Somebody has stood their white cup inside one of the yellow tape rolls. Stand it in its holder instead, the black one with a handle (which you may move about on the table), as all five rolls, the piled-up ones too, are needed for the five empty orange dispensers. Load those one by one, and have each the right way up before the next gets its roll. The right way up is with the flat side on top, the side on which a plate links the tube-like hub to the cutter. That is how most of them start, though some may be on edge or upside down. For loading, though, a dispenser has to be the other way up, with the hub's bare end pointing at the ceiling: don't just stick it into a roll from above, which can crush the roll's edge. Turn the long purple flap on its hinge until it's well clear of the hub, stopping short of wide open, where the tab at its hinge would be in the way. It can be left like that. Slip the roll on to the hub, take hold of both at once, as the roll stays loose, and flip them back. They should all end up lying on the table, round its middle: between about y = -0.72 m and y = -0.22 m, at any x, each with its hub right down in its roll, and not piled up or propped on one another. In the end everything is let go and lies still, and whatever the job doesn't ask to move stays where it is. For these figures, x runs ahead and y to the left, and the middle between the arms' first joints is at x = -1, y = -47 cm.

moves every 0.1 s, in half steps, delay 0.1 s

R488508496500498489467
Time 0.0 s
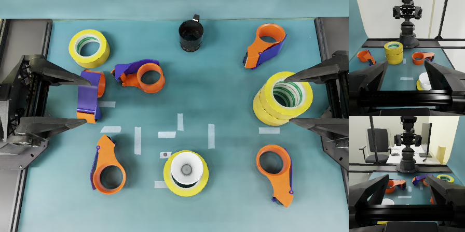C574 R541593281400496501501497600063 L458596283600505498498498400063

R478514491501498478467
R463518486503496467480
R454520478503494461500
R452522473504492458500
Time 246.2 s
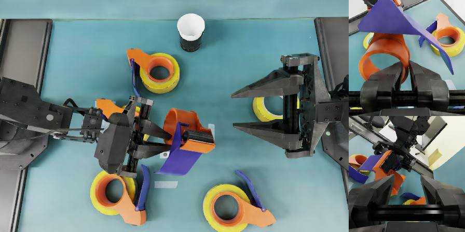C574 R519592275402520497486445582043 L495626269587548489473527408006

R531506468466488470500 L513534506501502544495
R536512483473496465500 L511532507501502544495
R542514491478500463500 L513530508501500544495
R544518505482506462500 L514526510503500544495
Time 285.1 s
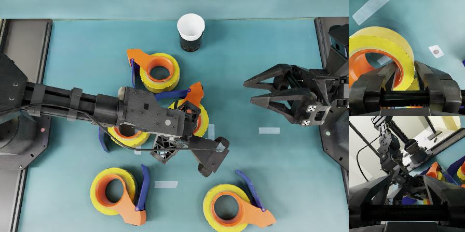C574 R530609291400498502501559581054 L494662281499599510442508419026

R496506501 L492512501
R494504502 L490506502
R496506501 L490506502
R496506501 L492508501
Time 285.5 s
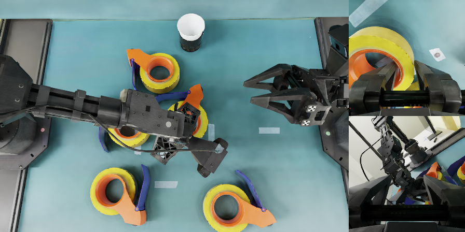C574 R530609291400498502501559581054 L494665281499599510442508419026

R496504501 L492508501
R496506501 L490502502501498502519
R496506501 L490498502501498502519
R496506501 L490498502501498502516
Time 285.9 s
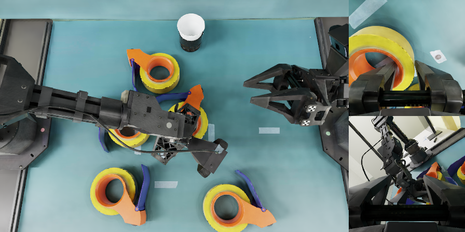C574 R530609291400498502501559581054 L494666281499599510442508419035

R497506503 L488498502
R496506501 L487500500
R496506501 L489500500
R496506501 L487498500
R496506501 L487498500
R496506501 L487498500
R496506501 L487498498
R494504502 L487498500
R496506501 L489498500
R496506501 L487498500
R496506501 L487498500
R496506501 L487498500
R496506501 L487498500
R496506501 L487498500
R496506501 L487498500
R494504502 L487498500
R496506501 L487498500
R496506501 L487482500
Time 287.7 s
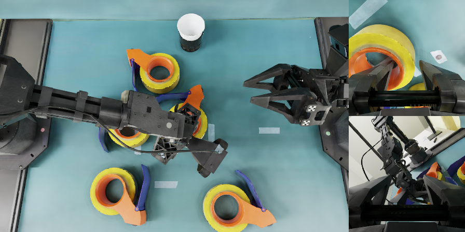C574 R530609291400498502501559581054 L494666281499599511441508419044

R496506501 L492464501
R496506501 L494430500501498496500
R496506501 L497402499499498492500
R496506501 L490386497499498485513
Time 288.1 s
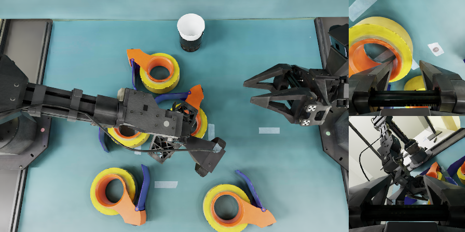C574 R530609291400498502501559581054 L492659282498599511442508419044

R496506501 L482380498500500481513
R496506501 L465380498499500473507
R496506501 L449388499498500471500
R496506501 L434394500499500467500
